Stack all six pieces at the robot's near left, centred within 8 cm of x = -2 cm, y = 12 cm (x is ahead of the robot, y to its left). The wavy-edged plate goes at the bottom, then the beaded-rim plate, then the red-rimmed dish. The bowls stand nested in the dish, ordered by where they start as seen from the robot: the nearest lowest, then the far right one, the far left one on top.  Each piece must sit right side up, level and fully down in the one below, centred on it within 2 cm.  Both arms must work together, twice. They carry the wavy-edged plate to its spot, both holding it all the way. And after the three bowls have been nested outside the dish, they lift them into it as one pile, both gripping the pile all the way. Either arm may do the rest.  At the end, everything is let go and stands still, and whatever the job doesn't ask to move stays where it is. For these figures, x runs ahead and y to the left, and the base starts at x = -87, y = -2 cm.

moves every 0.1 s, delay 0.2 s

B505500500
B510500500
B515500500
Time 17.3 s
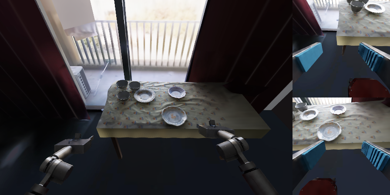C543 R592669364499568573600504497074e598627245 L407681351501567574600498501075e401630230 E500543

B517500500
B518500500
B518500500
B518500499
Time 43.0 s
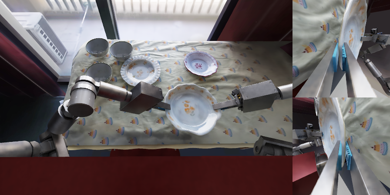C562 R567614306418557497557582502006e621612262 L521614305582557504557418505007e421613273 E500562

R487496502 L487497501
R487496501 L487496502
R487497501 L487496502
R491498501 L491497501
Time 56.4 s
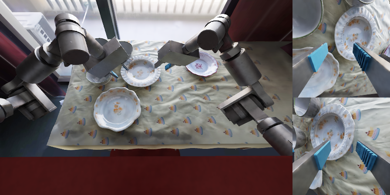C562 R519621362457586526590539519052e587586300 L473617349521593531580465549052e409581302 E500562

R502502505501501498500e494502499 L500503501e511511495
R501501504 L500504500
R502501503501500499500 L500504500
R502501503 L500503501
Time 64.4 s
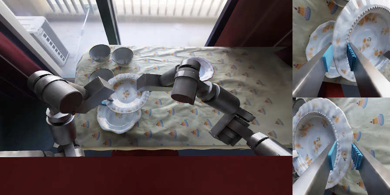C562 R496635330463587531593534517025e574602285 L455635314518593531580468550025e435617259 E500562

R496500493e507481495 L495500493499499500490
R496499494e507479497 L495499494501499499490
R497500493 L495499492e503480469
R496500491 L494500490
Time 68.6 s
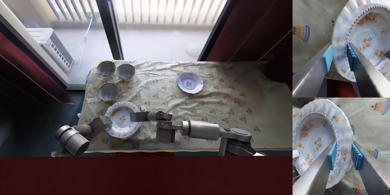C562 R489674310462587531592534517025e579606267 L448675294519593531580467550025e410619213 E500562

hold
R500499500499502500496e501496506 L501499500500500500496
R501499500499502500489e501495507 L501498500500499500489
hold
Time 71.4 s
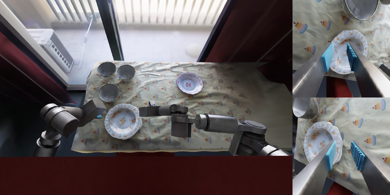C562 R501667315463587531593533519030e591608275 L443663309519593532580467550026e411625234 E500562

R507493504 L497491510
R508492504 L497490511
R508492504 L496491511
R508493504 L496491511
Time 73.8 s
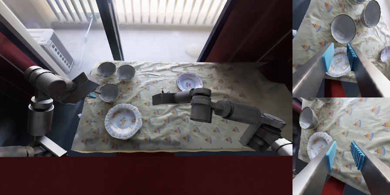C562 R516654323463587531593533519030e603603279 L437646330519593532580467550026e411618261 E500562

R502497501 L498497503
R502498501 L498497503
R502498501 L498497503
R502497501 L498497503
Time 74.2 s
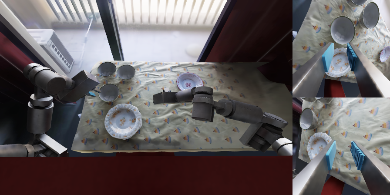C562 R517653324463587531593533519030e604602279 L437645332519593532580467550026e410617263 E500562

R502497500 L498496503
R502498500 L498496503
R502498501 L498497503
R502497501 L498497503
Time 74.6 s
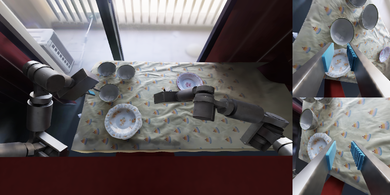C562 R518652324463587531593533519030e605602280 L436644333519593532580467550026e410616264 E500562

R502497501 L498496503
R502497501 L498496503
R501498500 L498498502
L498499501
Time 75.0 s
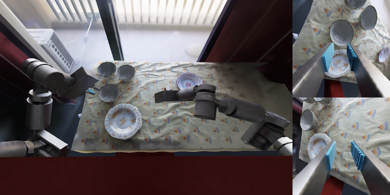C562 R518652325463587531593533519030e605601280 L436643334519593532580467550026e410615266 E500562

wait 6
R501500501e501499500
R501502504500502501500e503499500
R502505508500504503500e505499499
R504508512500506504500e507499498
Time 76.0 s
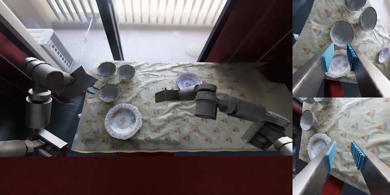C562 R519651325463587531593533518030e606601280 L436642335519593532580467550026e410615266 E500562

R506510517500508504500e509498499
R508511520500508505500e511497498
R511513523500509507500e513497497
R514514525500511508500e515496496
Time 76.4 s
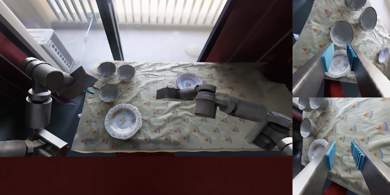C562 R521655331461585535592539509030e609600279 L436642335519593532580467550026e410615266 E500562

R518515527501512508500e516496496
R522514528501512508500e516496495
R526514528501511508500e517495495
R529514528502511509500e519494494
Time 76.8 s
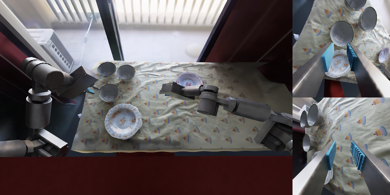C562 R527661343457580542586550494030e616599278 L436642335519593532580467550026e410615266 E500562

R533513527502511510500e519494493
R537512524502510509500e519494492
R540511521501509509500e519493492
R542509518501508510500e519493491
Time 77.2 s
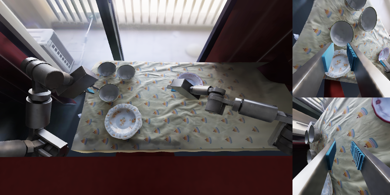C562 R540667355454572552576562481030e624597275 L436642335519593532580467550026e410615266 E500562

R543507514501508510500e519492490
R544505510501507509500e518492490
R544503506501505508500e517492490
R543502502500504508500e516491491
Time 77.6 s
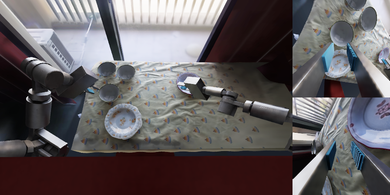C562 R558671362451564558563573473029e632594271 L436642335519593532580467550026e410615266 E500562

R542501498499503508500e515491491
R540500495499503508500e514492490
R537498492498502507500e513493490
R534497490498501506500e512493491
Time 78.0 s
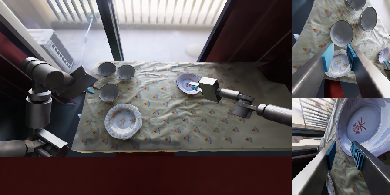C562 R576672363446558561551580468029e638591267 L436642335519593532580467550026e410615266 E500562

R530498489498500505500e510493492
R526497489497501505500e509494493
R522497490498501504500e508495493
R518497491499500503500e506496495
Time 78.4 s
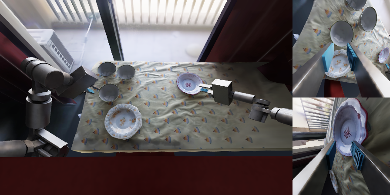C562 R590672358442555560542583464029e643588264 L436642335519593532580467550026e410615266 E500562

R512498493499500502500e504496496
R507498496e503498498
R503499499e501499499
hold
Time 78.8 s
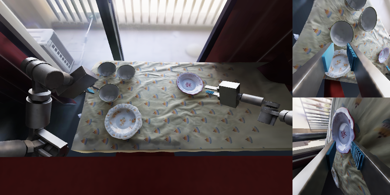C562 R596671355440554559539584462029e645587262 L436642335519593532580467550026e410615266 E500562

hold
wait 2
R500505501
R499511501
R498513501
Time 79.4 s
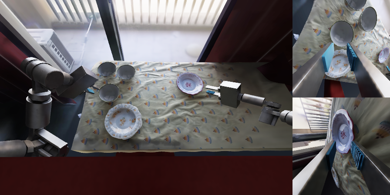C562 R597671355441554559539584462029e645587262 L436642335519593532580467550026e410615266 E500562

R498510501
R498510501
R498512501
R497513501
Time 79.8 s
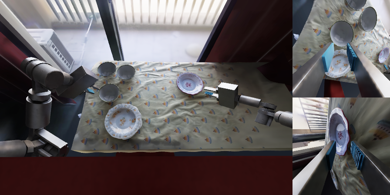C562 R597676356441554559539584462029e641590263 L436642335519593532580467550026e410615266 E500562

R498509501
R497507503
R495509505
R495507504
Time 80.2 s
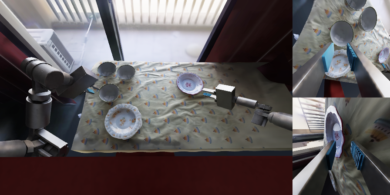C562 R596681356441554559539584462029e637595265 L436642335519593532580467550026e410615266 E500562

R493506505
R492507507
R493504504
R494503503
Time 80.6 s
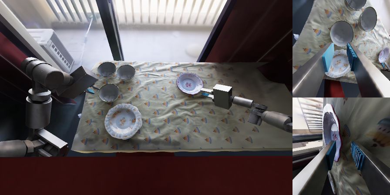C562 R595685359441555559539584462029e630598267 L436642335519593532580467550026e410615266 E500562

R495504505
R496502503499499500471
R497500500499499500471
R499499501500500500494
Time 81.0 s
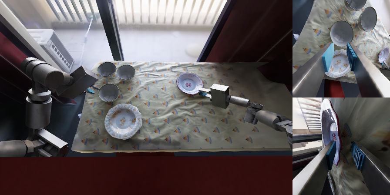C562 R592686360440554559538584462018e624602269 L436642335519593532580467550026e410615266 E500562

R501501500500500500495
R501501499500500500495
hold
R500492499502500502495
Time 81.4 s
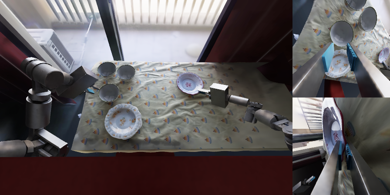C562 R591685361439554559538584462006e623602269 L436642335519593532580467550026e410615266 E500562

R498483499505500504495
R494481496504499504495
R489479495503499504500
R482478491503498503500
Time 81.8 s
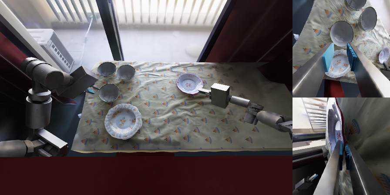C562 R590682360437549560535587465004e628600268 L436642335519593532580467550026e410615266 E500562

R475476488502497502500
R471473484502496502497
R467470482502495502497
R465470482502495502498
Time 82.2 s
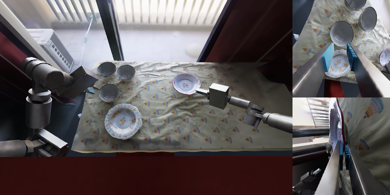C562 R580673354433545559533589469003e638594263 L436642335519593532580467550026e410615266 E500562

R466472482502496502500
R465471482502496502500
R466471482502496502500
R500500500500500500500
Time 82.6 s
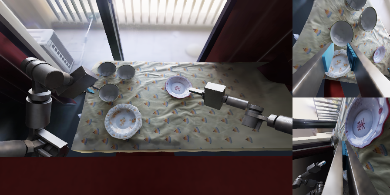C562 R564659346427540555531592475000e644591258 L436642335519593532580467550026e410615266 E500562

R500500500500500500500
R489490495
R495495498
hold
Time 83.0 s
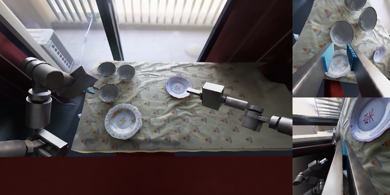C562 R559654344425539554531592477000e646590256 L436642335519593532580467550026e410615266 E500562

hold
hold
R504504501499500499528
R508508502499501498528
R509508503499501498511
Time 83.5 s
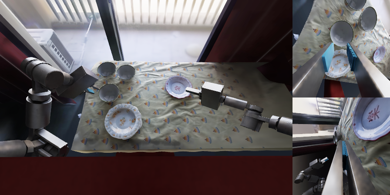C562 R559654344425539554531592477009e646590256 L436642335519593532580467550026e410615266 E500562

R509509503
R509509503499500498500
R509509502498501498500
R507506502
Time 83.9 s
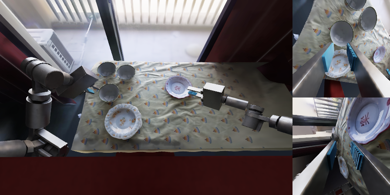C562 R563658345427542554534591475028e646590257 L436642335519593532580467550026e410615266 E500562

R507507502499500498500
R509508503
R510509503499501498500
R507507502
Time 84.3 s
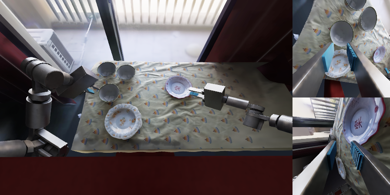C562 R567662346429545554536589473028e645589258 L436642335519593532580467550026e410615266 E500562

R506506502499500499500
R508508502498500498500
R508507502
R507506502499501499500
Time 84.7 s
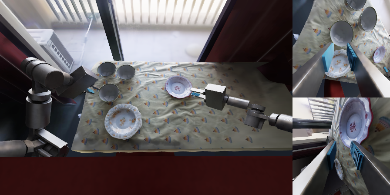C562 R570666347430548554538588471028e645589260 L436642335519593532580467550026e410615266 E500562

R503504501
R503503502500500499500
R505505502499500499500
R506505501
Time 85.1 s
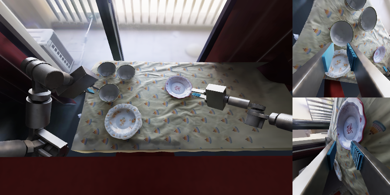C562 R573668348431549553539587470028e644589261 L436642335519593532580467550026e410615266 E500562

R505504501500500499500
R504504501499500498500
R503504501
R503503502
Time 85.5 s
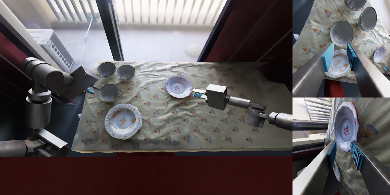C562 R575670348432551553540586468028e644589262 L436642335519593532580467550026e410615266 E500562

R502502501
R502501500
R503502500500501499500
R503502501
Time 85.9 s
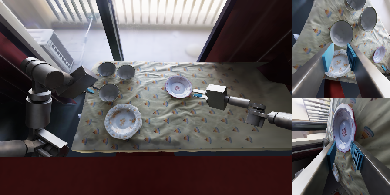C562 R576672349433552553541585468028e643589262 L436642335519593532580467550026e410615266 E500562

R502502501
R502502501499500500500
R502502501
R503502501
